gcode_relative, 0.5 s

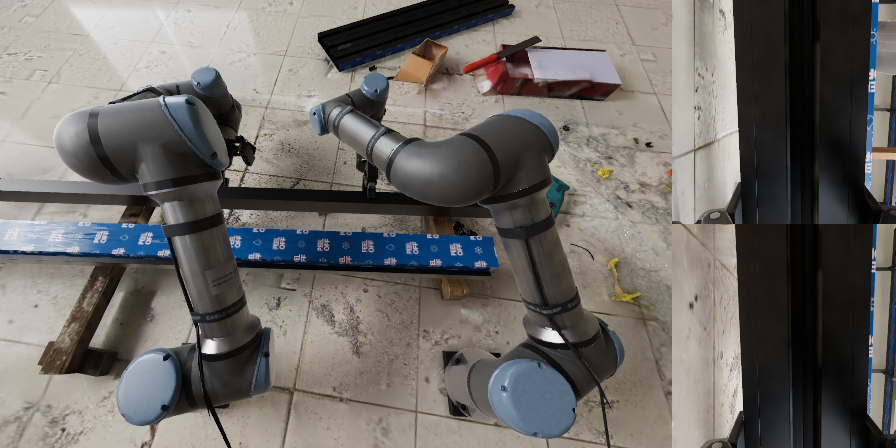R 426 -71 121, -100 0 -4, -4 -1 100, 71. L 425 359 129, -100 0 -5, -5 -2 100, 71. Camera 72 11 774, 41 1 -91, 3 -100 0

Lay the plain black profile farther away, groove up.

T1 G91 G1 X50.6 Y-0.4 Z-7.0 A-0.2 B-29.4 C-0.4 S31.0
T2 G91 G1 X50.8 Y-0.2 Z-7.1 A0.0 B-29.5 C-0.3 S30.6
